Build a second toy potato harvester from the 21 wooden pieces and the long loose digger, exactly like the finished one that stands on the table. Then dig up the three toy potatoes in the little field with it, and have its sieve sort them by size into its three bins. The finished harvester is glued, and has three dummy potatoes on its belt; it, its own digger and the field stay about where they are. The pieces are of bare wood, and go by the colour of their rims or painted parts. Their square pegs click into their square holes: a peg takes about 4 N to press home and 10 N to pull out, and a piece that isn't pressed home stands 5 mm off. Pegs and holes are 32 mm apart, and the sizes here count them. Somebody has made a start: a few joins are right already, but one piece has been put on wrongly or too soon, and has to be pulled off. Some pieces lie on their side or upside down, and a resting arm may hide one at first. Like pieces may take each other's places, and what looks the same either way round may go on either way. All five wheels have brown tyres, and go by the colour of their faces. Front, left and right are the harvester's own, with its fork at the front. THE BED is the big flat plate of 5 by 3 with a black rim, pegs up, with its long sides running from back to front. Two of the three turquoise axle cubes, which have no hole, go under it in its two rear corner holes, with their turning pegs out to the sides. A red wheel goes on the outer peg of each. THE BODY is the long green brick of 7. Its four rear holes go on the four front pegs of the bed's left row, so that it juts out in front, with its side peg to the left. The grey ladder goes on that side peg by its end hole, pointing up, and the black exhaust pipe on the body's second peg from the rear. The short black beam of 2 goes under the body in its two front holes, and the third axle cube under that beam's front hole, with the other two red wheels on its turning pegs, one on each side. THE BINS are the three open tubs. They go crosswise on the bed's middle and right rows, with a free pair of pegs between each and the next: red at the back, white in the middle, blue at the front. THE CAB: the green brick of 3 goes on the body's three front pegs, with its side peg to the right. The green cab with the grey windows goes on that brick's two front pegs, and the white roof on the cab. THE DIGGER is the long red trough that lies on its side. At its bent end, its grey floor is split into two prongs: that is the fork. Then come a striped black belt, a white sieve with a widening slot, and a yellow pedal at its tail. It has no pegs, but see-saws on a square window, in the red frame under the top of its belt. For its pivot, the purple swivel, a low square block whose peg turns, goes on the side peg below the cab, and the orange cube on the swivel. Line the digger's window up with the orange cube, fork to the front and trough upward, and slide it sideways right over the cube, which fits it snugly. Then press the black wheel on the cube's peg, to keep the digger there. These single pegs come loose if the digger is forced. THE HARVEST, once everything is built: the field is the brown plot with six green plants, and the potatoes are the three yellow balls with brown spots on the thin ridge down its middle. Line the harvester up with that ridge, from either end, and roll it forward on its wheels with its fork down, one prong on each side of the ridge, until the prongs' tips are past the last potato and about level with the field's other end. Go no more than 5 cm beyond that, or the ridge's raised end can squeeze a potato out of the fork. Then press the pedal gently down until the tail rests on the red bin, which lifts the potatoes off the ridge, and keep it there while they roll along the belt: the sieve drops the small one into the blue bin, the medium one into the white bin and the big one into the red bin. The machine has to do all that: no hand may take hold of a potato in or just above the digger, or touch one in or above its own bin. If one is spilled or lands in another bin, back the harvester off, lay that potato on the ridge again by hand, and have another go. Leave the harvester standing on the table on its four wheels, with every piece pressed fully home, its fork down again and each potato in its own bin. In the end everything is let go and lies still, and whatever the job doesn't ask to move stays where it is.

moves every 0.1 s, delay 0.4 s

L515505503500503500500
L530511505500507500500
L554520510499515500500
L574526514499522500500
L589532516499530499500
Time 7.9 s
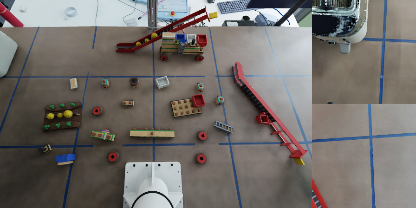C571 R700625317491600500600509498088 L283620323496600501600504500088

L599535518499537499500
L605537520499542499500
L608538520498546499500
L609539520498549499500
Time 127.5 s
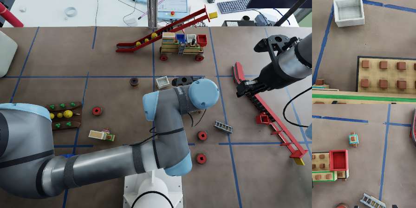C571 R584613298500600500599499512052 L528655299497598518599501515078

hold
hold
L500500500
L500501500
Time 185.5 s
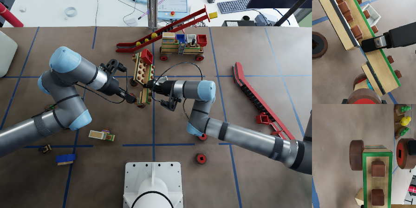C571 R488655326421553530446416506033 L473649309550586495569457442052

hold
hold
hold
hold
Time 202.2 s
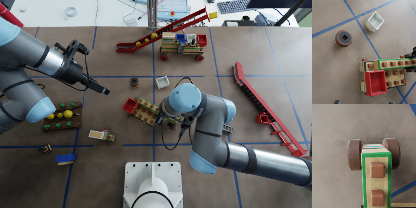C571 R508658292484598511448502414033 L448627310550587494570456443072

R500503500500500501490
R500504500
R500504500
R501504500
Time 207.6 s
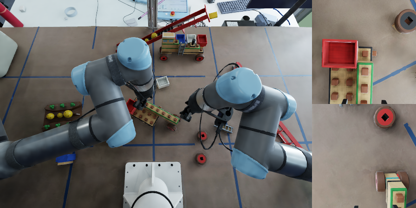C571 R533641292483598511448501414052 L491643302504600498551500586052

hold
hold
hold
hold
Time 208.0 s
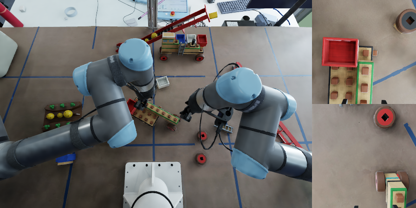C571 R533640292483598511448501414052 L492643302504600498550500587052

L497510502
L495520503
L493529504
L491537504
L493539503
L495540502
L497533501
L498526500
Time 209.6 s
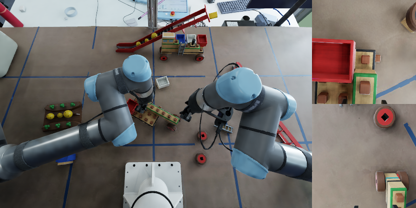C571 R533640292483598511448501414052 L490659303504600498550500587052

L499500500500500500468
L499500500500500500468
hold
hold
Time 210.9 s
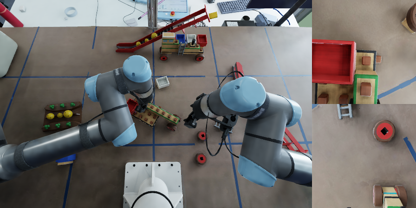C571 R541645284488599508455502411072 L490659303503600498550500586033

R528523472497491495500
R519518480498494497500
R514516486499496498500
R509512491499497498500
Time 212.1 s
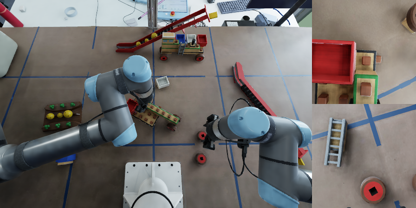C571 R559659266500600500473500404072 L490659303503600498550500586033

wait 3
R502509499500501501500
R506519497
R508528497
R510535496500502500500
R508538498
R505539498
R503532499
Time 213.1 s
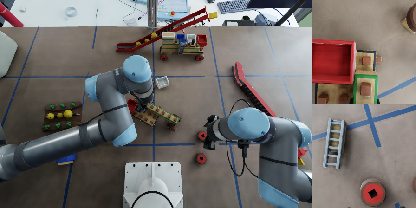C571 R560661266500600500473500404072 L490659303503600498550500586032

R502525500
R500516500
R499510501
R499506501500500500460
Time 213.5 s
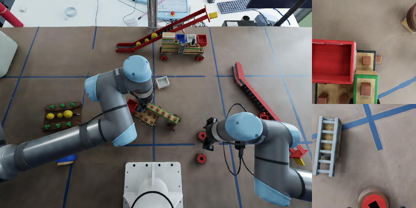C571 R561670265500600500471500404072 L490659303503600498550500586032

R499503501500500500460
R499502501500500500460
hold
R499500500500500500460
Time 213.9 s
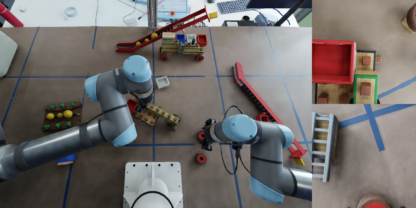C571 R562674265500600500471500404072 L490659303503600498550500586032

R499500500500500500460
R500500500500500500460
R500500500500500500460
hold
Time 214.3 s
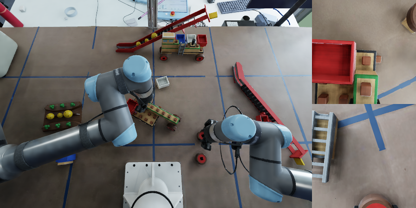C571 R562674265500600500471500404052 L490659303503600498550500586032

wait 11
R497487505501497502490 L500488500500504498490
R493474509501494505490 L500477500500508495490
R481462525503482512490 L502466499502519489490
R471454539506472519490 L505457500505529482490
R463454549510463524490 L509455499508538477490
R459456555513456528490 L512456497511543474490
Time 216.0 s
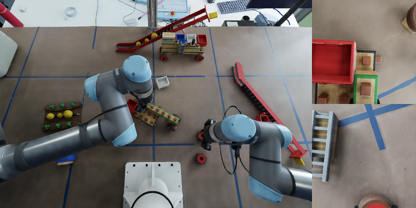C571 R561673265499600500472500404052 L490659303504600498552500586032

R457461556517454529490 L517461495515546472490
R458465556521452530490 L521465492517547471490
R457467556525453530490 L526473490521546471490
R457468555528454530490 L530479488523545472490
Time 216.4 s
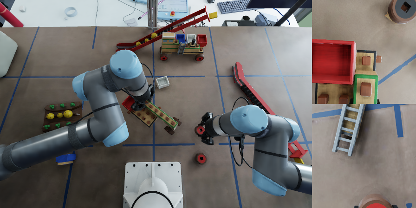C571 R555664273486599502491501400052 L491651303515599499567491574032

R457470556531456529490 L530488487523541474490
R456471556533459528490 L530498486523537477490
R457474554532464525490 L524506488520530481490
R457476552531469522490 L520510491518524484490
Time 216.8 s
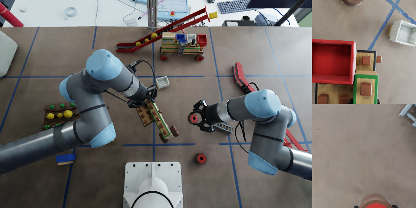C571 R543655287457590507531522408052 L496642301540591502585462536032

R462481544525476518490 L515511493514517488490
R467486537520482514490 L511511495511513491490
R473492528515488510490 L507508497507508494490
R478496521511491507490 L504505498504505496490
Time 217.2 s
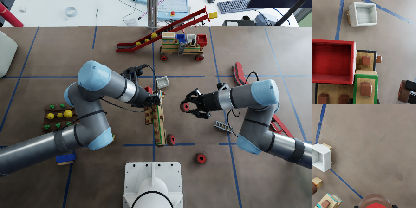C571 R533648300435575510550553431052 L503642298557582503582443502032

R485498514507495504490 L502502499502502498490
R491498509504497502490
R495499505502498501490
R498499503
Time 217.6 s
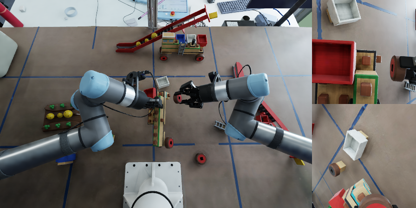C571 R525646308425566512552568449052 L505645297563578503577438489032

R499499502
R499499501
hold
hold
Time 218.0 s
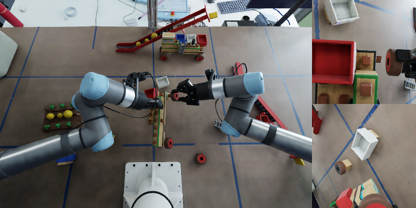C571 R523646310424564512552571452052 L506646297564577504577437488032

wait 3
R497503502501500500490
R493507503
R493507503
R494506502
R496504500
R498502499
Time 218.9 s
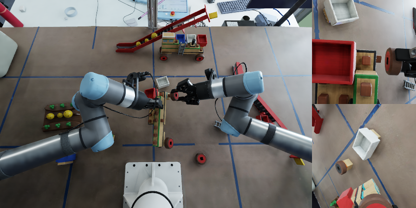C571 R522646311424564512552571453052 L506645297564577504577437488032

hold
hold
hold
hold
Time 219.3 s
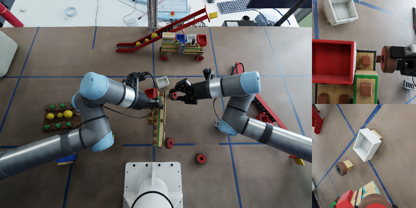C571 R521647312424564512552571453052 L506645297564577504577437488032

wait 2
R501500501500499501490
hold
R500501501
R500501502
R498501502
R498501502
R497502502
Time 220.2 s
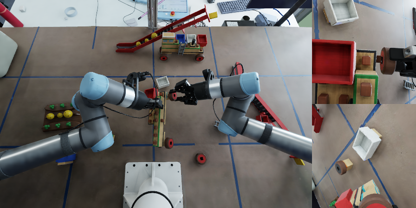C571 R521647311423563511552572454052 L506645297564577504577437488032

R497502502
R497502502
R496502502
R497501501
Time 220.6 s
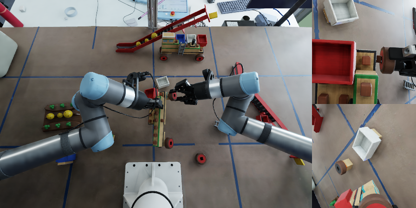C571 R521647311423563511552572454052 L506645297564577504577437488032

R497501501
R498501501
hold
hold
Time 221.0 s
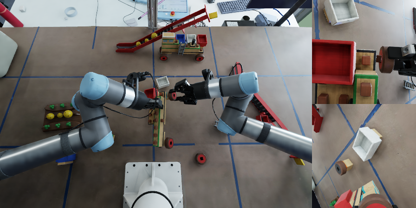C571 R520648312423563511552572454052 L506645297563577504577437489032

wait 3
R505495499
R512489498
R513488497
R514488498
R507494499
R501499500
R499501501
R498501501
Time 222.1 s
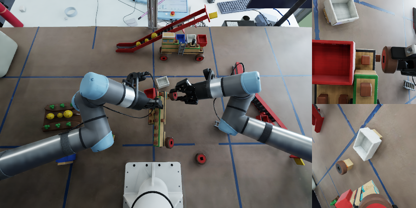C571 R522646311423563511552572454052 L506645297564577504577437488032

R498501501
R498501501
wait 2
R497502501502498500490
R495503502504496501490
R493504502505496501490
R492504502505495501490
R493503501503497500490
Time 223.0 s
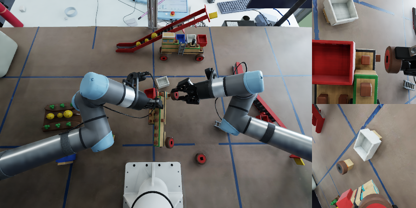C571 R523645311423563511552572454052 L506645297564577504577437488032

R495502501502498500490
R497501500
hold
hold
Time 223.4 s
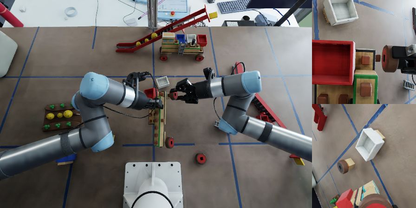C571 R521646312422562511553574458052 L506645297564577504577437488032

hold
hold
hold
R500501499
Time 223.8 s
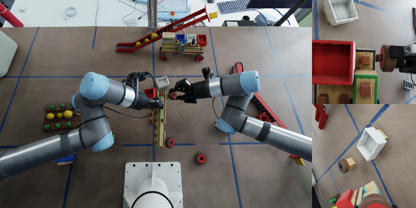C571 R520647312422562511554574459052 L506645297564577504577437488032

R499501500
hold
R499502500
R498502500
R498502500
R497501500
R497501501
R497501501
R498501501
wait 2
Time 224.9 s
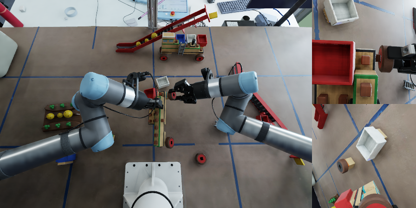C571 R520648312422562511554574459052 L506645297564577504577437488032

hold
hold
R499501500
hold
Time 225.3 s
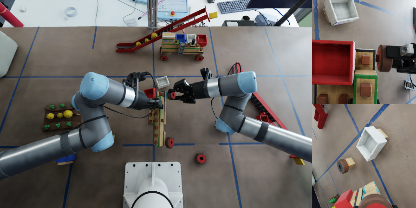C571 R519648312422562511553574460052 L506645297564577504577437488032

R498501500
R498502500
R497502500
R498502500
R498503500
R497503500
R497502500
R497503500
R497502500
